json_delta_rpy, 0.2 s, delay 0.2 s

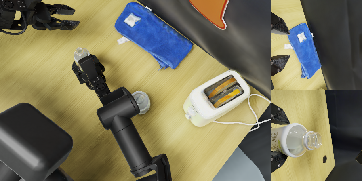R 379 251 147, 25 83 -49, 96 -29 1, 57. L 446 329 293, 74 -33 -59, -42 -91 0, 48. Camera 161 -218 1197, 23 21 -95, 66 -75 0

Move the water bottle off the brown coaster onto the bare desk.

{"right": {"position": {"x": -14.5, "y": -22.9, "z": 0.3}, "rotation": {"roll": 0.3, "pitch": 0.1, "yaw": -0.6}, "grip": 0.47}}
